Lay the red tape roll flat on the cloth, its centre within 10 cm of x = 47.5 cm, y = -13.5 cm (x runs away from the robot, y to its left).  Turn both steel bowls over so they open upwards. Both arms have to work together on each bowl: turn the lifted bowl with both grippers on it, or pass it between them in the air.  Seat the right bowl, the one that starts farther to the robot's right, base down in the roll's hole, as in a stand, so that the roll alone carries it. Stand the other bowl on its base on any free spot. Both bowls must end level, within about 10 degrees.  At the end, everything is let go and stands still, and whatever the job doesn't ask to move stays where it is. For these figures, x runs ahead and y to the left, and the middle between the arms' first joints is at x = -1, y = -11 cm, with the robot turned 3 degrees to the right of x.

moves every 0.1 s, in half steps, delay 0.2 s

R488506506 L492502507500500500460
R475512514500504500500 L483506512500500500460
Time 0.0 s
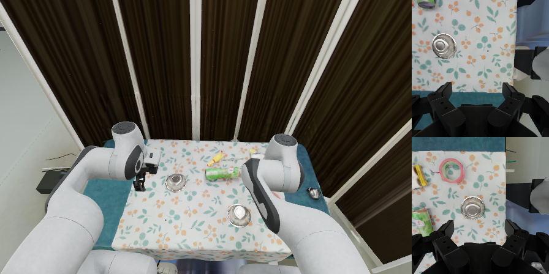C547 R568705359500600499492499400085e561619242 L445701370501600504494504400085e435621249

R447526531500508500500 L465512527500500500460
R429536542500508500500 L453514537500500500466
R408544553500510500500 L440518547500500500476
R400548558500514500500 L433520550500500500485
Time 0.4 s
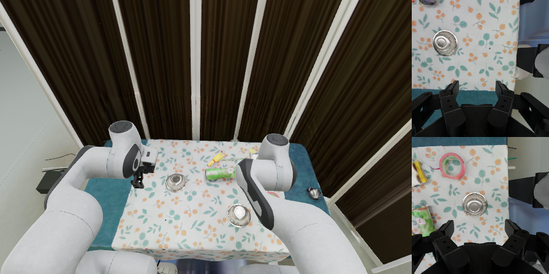C547 R561708363500600499488499401085e561618247 L440702373501600505494505400058e436619252

R396550562500514500500 L431522553500500500494
R396550562500514500500 L431522553
R397548561500514500500 L432520554
R396548560500512500500 L432520551
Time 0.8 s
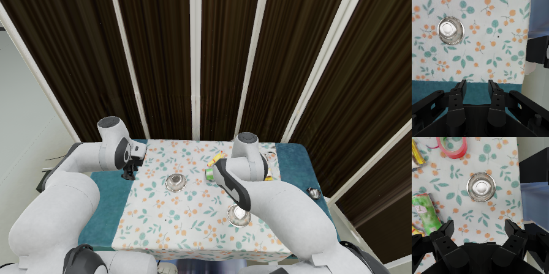C547 R540719374500600499479499402085e559613265 L427707383502600505494505400038e435615264

R397548561500512500500 L432520551
R401548563500514500500 L432520551
R401550563498514499500 L440520547
R399550562500514497500 L449516542
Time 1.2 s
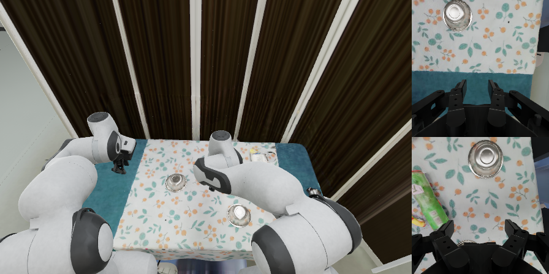C547 R518729386499600500469499405085e556613287 L412711394501600505494505400038e434612278

R396550562501514498500 L467510528
R396548562501512498500 L477506520
R399548562500512500500 L491502508
R398548564498514499500 L496502505
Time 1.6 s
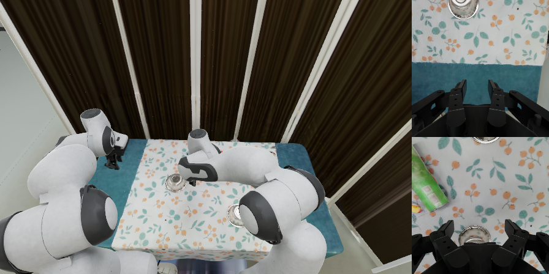C547 R499739397500600500461500408085e552619307 L403714401501600504494504400038e433612289

R401550563500514497500
R399548562500512497500
R409542555501512498500
R423536550501510498500
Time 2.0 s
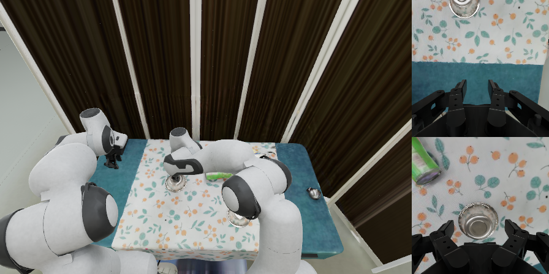C547 R477749409499600499452499412085e544632326 L402714402501600504494505400038e433612290

R451524536500506497500
R466516525498504499500
R488506513
R498502506
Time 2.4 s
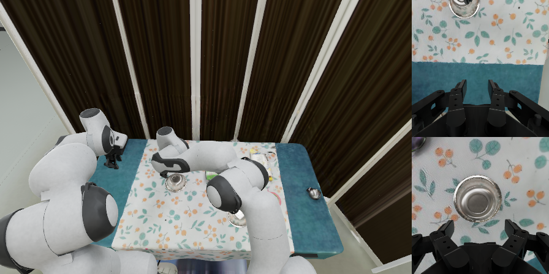C547 R461757419500600500446500416085e533647336 L402714402501600504494505400038e433612290

hold
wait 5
R500518500
R500534500
R500560503
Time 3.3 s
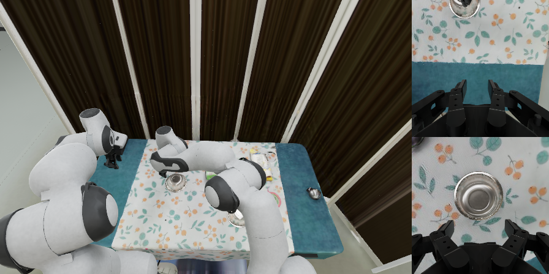C547 R459758420500600499445500416085e532650338 L402714402501600505494505400038e433612291

R500564503
R500550503
R504532501503502500500
R508524499
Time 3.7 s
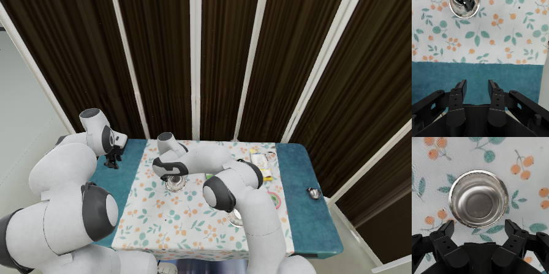C547 R460770420500600499445499416085e531654340 L402714402501600505494505400038e433612291

R508518496
R509508494500512500500
R514498495500522500500
R518498493499526502500
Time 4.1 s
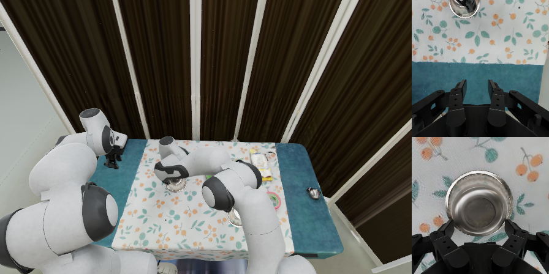C547 R461774420501600500443500418085e530656340 L402714402501600505494505400038e433612291

R515498494499528502500
R506500495500516500500
R502500497500512500500
R500500500502516501500
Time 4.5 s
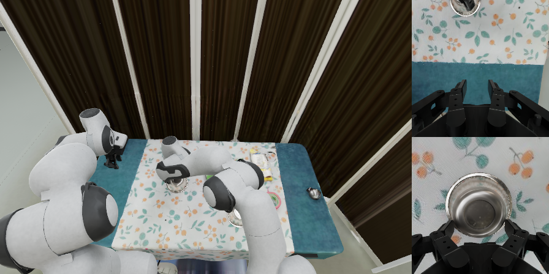C547 R464774419500600499430500429085e531654339 L402714402501600505494505400038e433612291

R504498501502510501483
R501496498500502500483
R500496497500500500485
R498496499500500500486
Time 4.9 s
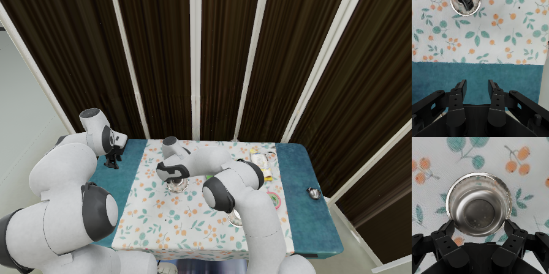C547 R465774419500600500424500435083e531653339 L402714402501600505494505400038e433612291

R500492500500500500486
R501486498500500500486
R501488498
R500494497
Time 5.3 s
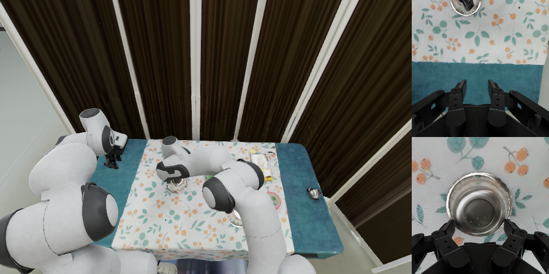C547 R465772419501600500424501435081e531652338 L402714402501600505494505400038e433612291

hold
hold
hold
hold
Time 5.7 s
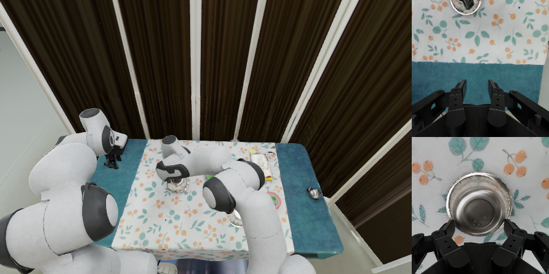C547 R465771418501600500424501435081e531651338 L402714402501600505494505400038e433612291

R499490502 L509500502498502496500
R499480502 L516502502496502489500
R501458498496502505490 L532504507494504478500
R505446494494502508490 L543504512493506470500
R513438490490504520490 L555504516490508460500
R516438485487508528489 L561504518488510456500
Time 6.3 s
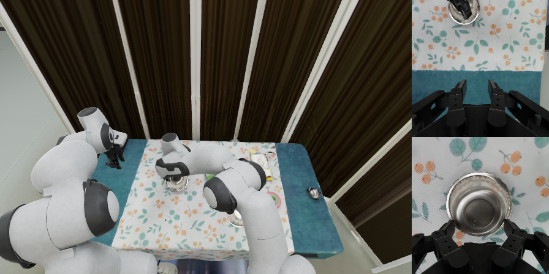C547 R464768419499600500424499435081e531650337 L405715402510600502493503400038e433612293

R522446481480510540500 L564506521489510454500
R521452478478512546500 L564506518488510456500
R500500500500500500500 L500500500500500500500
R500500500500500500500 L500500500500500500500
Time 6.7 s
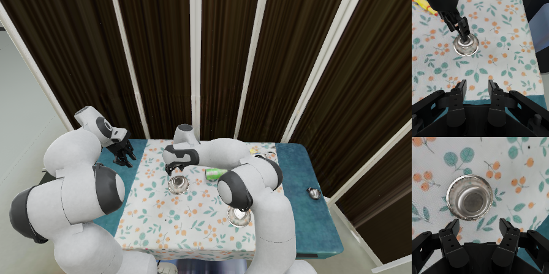C547 R468753416475596489422473443068e542641335 L420717406543590491485498401038e432615305

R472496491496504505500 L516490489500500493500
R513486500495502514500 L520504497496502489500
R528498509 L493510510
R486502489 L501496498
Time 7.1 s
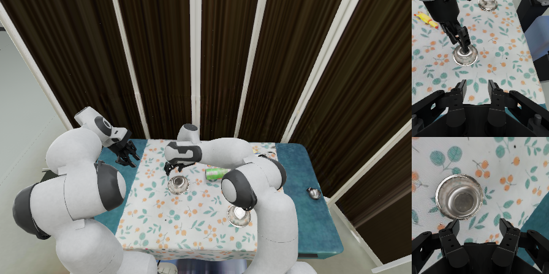C547 R467752416470594487423468445068e545640335 L423717406548587490484497401038e432615307

R488502493 L501496496
R506502505 L501500496
R504500501
R494500495
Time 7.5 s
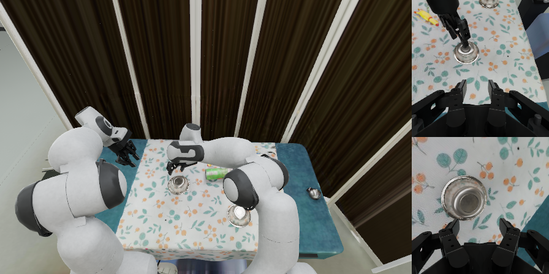C547 R468752416470595487423468445068e546640335 L422717407547588490484497401038e432616309

R494500498
hold
hold
hold
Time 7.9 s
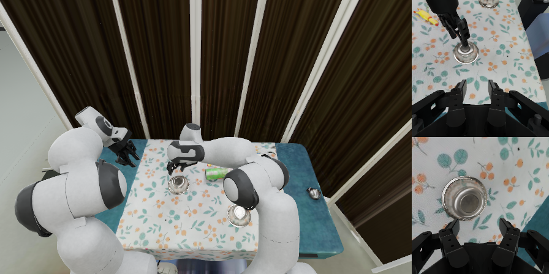C547 R468752416470595487423468444068e546640335 L422717406547588490484497401038e432616309

hold
R497502500502500494517
R495506504503500490517
R491512508508498479514
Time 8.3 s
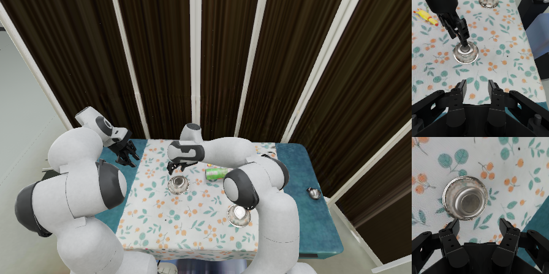C547 R468752416471595487423469444069e546640335 L422717406547588490484497401038e432616309

R490518513512498474506
R489520514513498470500
R489520512513498470500
R496514512510500477500
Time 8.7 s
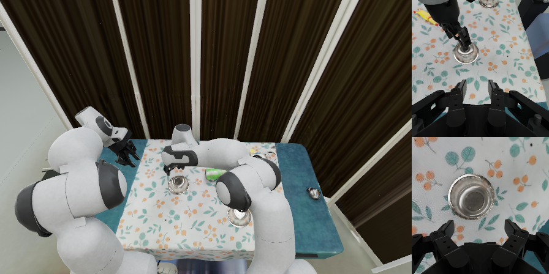C547 R466755417485599494420485441085e540642335 L422717406547588490484497401038e432616309

R497508508506500485500
R504502505502500494500
R504498505
hold
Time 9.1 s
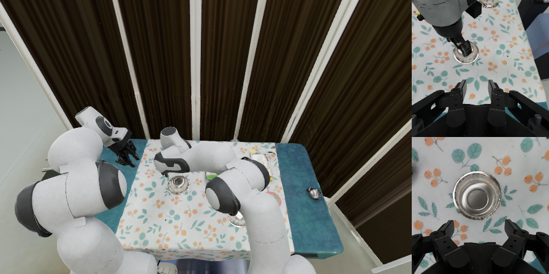C547 R465758419499600499420499440085e533645334 L422717406547588490484497401038e432616309

hold
R501516498
R501534498
R501560498
R500566500
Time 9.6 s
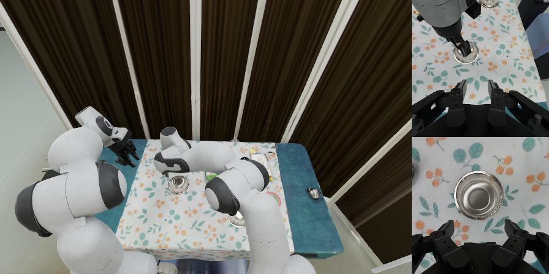C547 R465759419500600500420500440085e532646335 L422717406547588490484497401038e432616309

R500550500
R505534496
R508526493501502498500
R508520493
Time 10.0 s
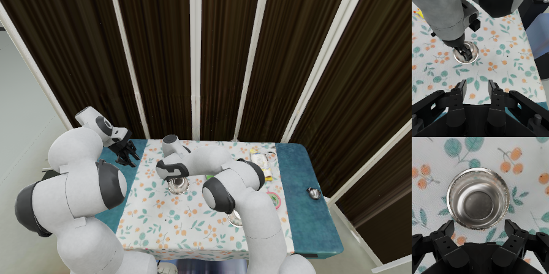C547 R465771419500600499420499440085e531651337 L422717406547588490484497401038e432616309

R507508490501510498500
R511496488500520500500
R516498485500526500500
R514498488500530500500
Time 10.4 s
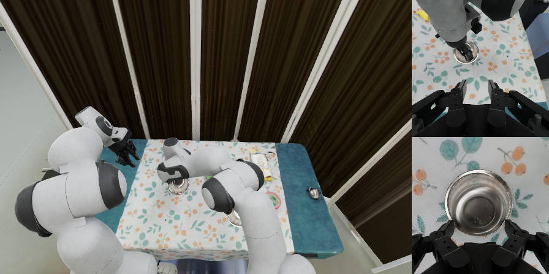C547 R467774417501600499416500445085e530651337 L422717406547588490484497401038e432616309

R508500493500518500500
R502500497500512500500
R503500500500516500500
R504498498501510498483e482494484
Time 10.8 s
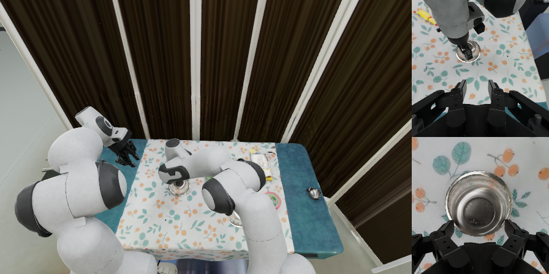C547 R469774415500600499409500459085e530649336 L422717406547588490484497401038e432616309

R502496497500502500483e479492482
R501496496500500500485
R501498498500500500487
R503492500
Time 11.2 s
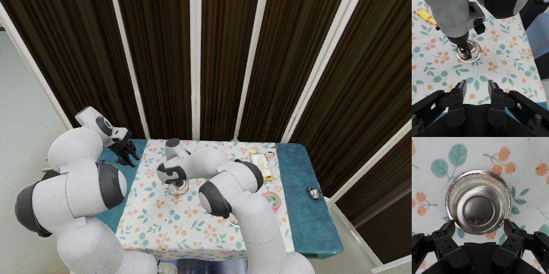C547 R469773415501600500406500465081e528648334 L422717406547588490484497401038e432616309

R502490497
R501488498
R500500500
R500500500
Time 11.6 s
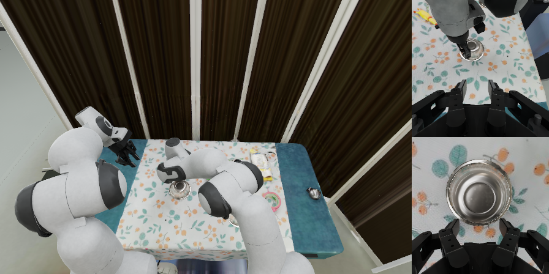C547 R469772415500600500406500465068e527647333 L422717406547588490484497401038e432616309

hold
R499494502
hold
hold
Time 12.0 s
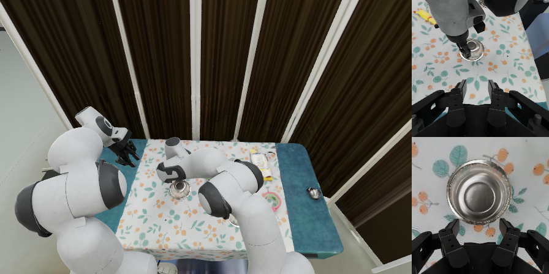C547 R469771415500600500406500465068e527647333 L422717406547588490484497401038e432616309

hold
R498498496500490500517
R496494492500480500517
R491488486500460500514
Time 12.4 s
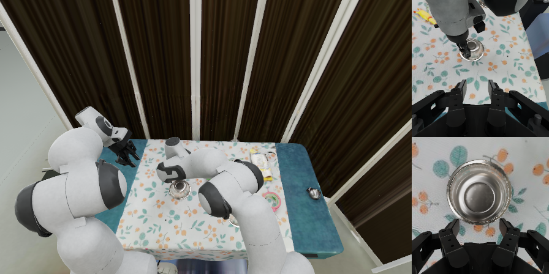C547 R469771415500600500406500465068e528647333 L422717406547588490484497401038e432616309

R490484483500444500506
R490484480499438502500
R491486478499436502500
R494488478499434502500
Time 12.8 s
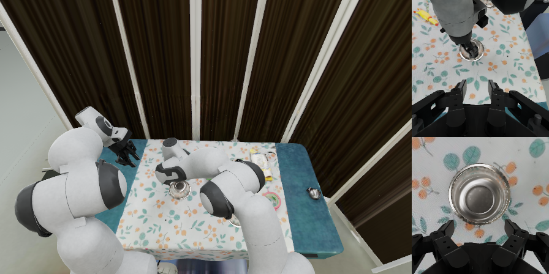C547 R467769413501600500420501439085e529646332 L422717406547588490484497401038e432616309

R494488478500434500500
R497492478500438500500
R498494479500440500500
R501496486499456502500
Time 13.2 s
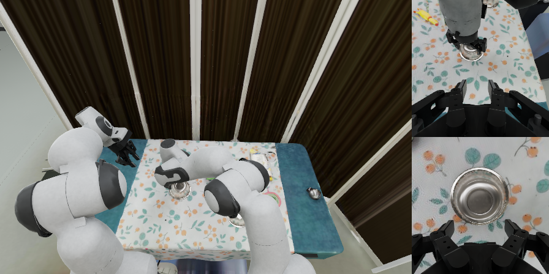C547 R465767408501600500465500406085e532643332 L422717406547588490484497401038e432616309

R502498491499472502500
R502500497500488500500
hold
hold
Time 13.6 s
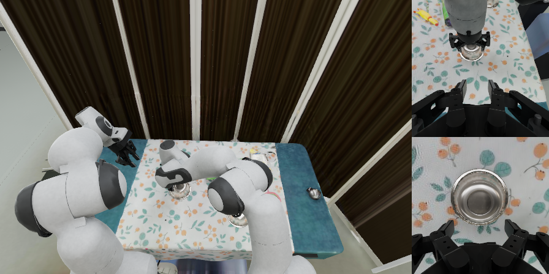C547 R465766405500600500493500400085e534642332 L422717406547588490484497401038e432616309

hold
hold
R500516500
R503532500
R507544500
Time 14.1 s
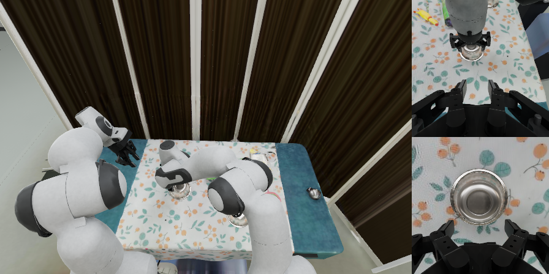C547 R465766405500600500494500400085e534642332 L422717406547588490484497401038e432616309

R512538501
R509518502
R510504503500512500500
R515498504500522500500
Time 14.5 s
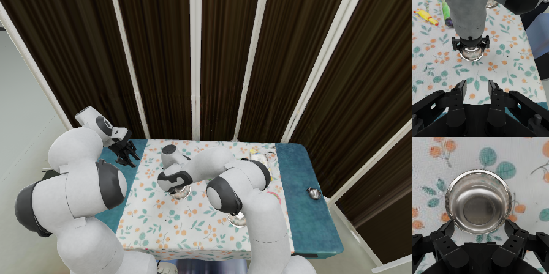C547 R466774405500600500494500400085e533645334 L422717406547588490484497401038e432616309

R520498503500526500500
R517498500500528500500
R507500500500516500500
R500500500500512500500
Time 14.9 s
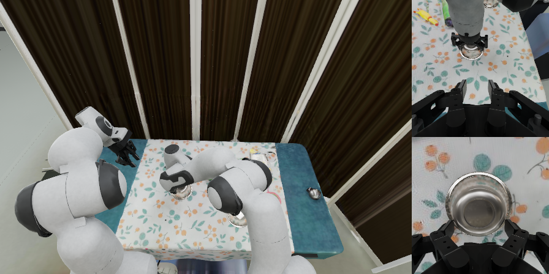C547 R469774406500600500480500402085e534644334 L422717406547588490484497401038e432616309

R499500502500516500500
R502500501500510500483
R502498501500502500483
R501496498500500500486
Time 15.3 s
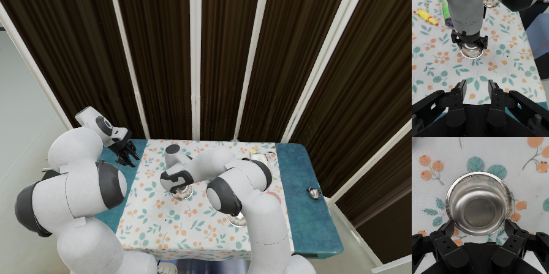C547 R470773406501600500467500405083e534643333 L422717406547588490484497401038e432616309

R501498498499500502495
R502494497
R498486499
R498486499
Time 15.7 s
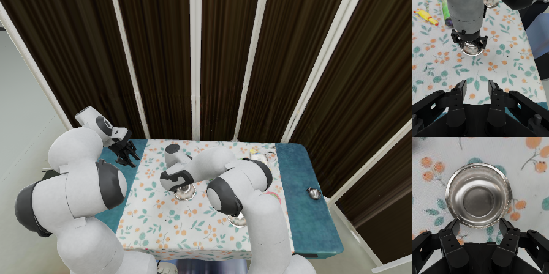C547 R470772406500600500467500406068e534643332 L422717406547588490484497401038e432616309

R500496497
hold
hold
hold
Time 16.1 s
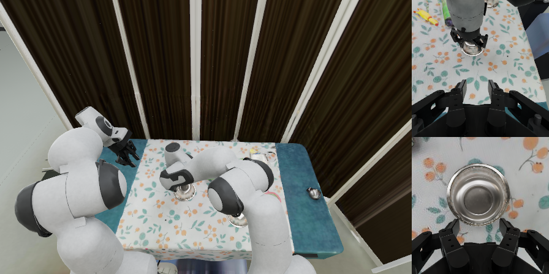C547 R470770406500600500467500406068e534642332 L422717406547588490484497401038e432616309

hold
hold
R503504500500500500517
R506510499500500500517
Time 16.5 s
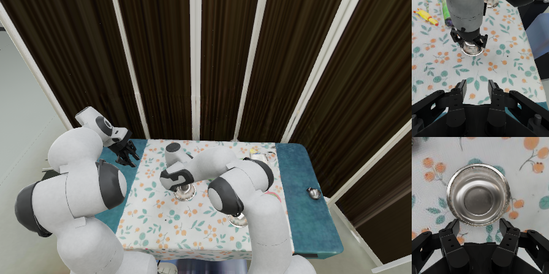C547 R470771406500600500467500406068e534642332 L422717406547588490484497401038e432616309

R511516498500500500515
R514518498500500500506
R518510496501502498500
R518502496501504498500
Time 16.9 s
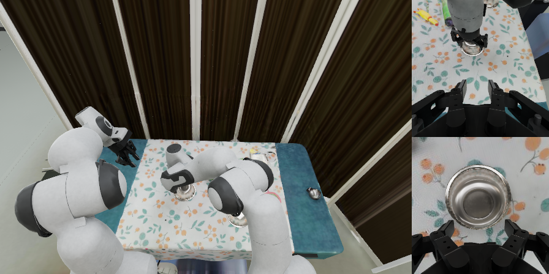C547 R472773405500600499467499406085e535642332 L422717406547588490484497401038e432616309

R512496497
R512496497502512501500
R514498498502520501500
R515500496500514500500
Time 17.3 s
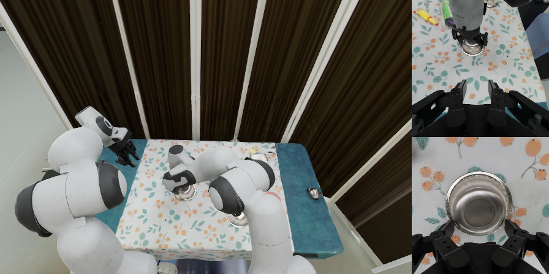C547 R474774405500600499464499407085e535641332 L422717406547588490484497401038e432616309

R511498498501516498500
R511498498501524498500
R511498498501522498500
R506500499500518500500
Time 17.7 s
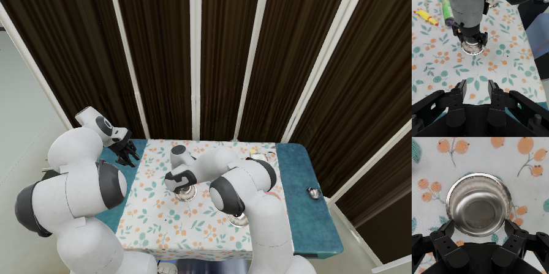C547 R477774405500600500451500413085e536640331 L422717406547588490484497401038e432616309

R502500501500510500500
hold
hold
hold
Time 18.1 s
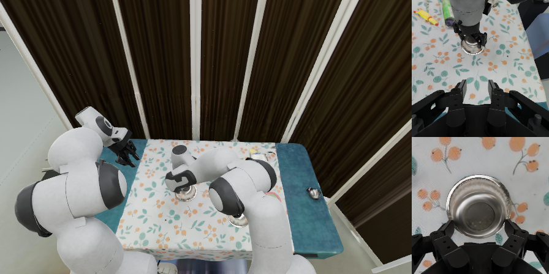C547 R478773405500600500442500418085e535640331 L422717406547588490484497401038e432616309

hold
R496502502
R491504506
R491504506
R500502503500510500500
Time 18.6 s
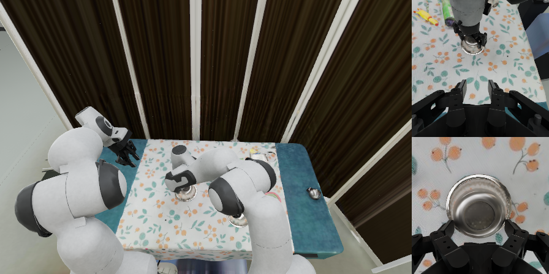C547 R477773405500600500442500418085e535640331 L422717406547588490484497401038e432616309

R508500499500520500500
R511498496500522500500
R509498494500522500500
R505500496500514500500
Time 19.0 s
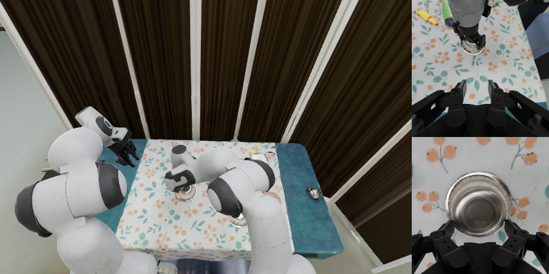C547 R477774405500600500435500424085e534641331 L422717406547588490484497401038e432616309

hold
hold
hold
R501498498500500500483
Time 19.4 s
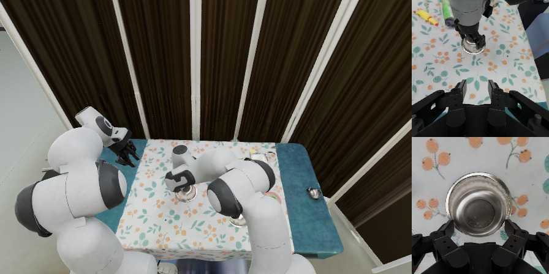C547 R478774405500600500429500430085e534640330 L422717406547588490484497401038e432616309

R501498498500500500483
R501496498500500500485
R501496498500500500486
R501490498500500500486
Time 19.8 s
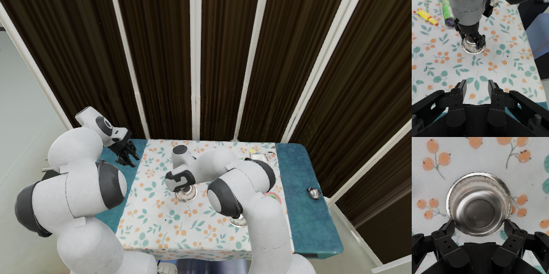C547 R478773405500600500429500430082e534640330 L422717406547588490484497401038e432616309

R501484498
R501486498
R500492500
hold
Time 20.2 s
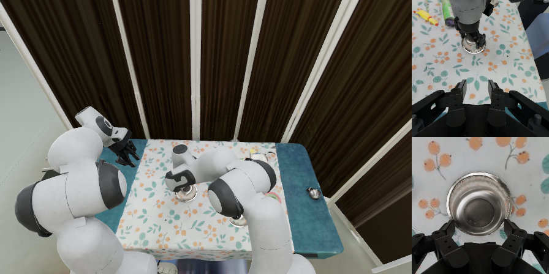C547 R478772405500600500429500430081e535639329 L422717406547588490484497401038e432616309

hold
hold
hold
hold
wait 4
